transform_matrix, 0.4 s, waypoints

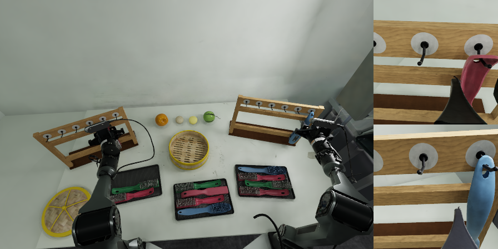R 421 -494 242, 91 -26 -33, -28 -96 -3, 39. L 456 427 259, 86 38 -33, 40 -92 -2, 39. Camera -71 74 926, 62 -2 -79, -6 -100 -2
right matrix: 0.305 -0.282 0.910 0.421 -0.124 -0.959 -0.256 -0.494 0.944 -0.035 -0.328 0.242; gripper: 0.039
left matrix: 0.308 0.400 0.863 0.456 0.116 -0.917 0.383 0.427 0.944 -0.018 -0.328 0.259; gripper: 0.039

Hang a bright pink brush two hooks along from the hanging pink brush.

right matrix: 0.293 -0.399 0.869 0.347 -0.314 -0.898 -0.307 -0.455 0.903 -0.183 -0.389 0.226
left matrix: 0.423 0.208 0.882 0.373 -0.046 -0.967 0.250 0.383 0.905 -0.146 -0.400 0.237
